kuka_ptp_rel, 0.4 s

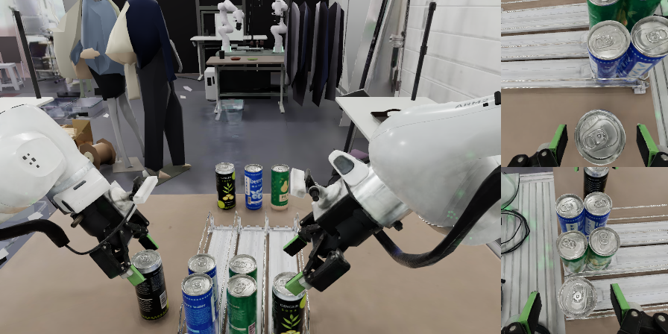R joints 50 -35 -10 -159 46 146 -81, 299 -74 175, 3 67 -74, 100 -4 0, 77. L joints -45 -25 26 -152 -27 136 91, 372 182 122, -2 -52 -85, -100 4 1, 78. Camera -140 -21 567, 90 1 -43, 1 -100 -1

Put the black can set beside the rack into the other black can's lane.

R: GRIP(78.1)
L: PTP_REL {A1 -0.48, A2 0.40, A3 0.57, A4 -0.57, A5 -0.77, A6 1.07, A7 1.11}
L: GRIP(26.8)
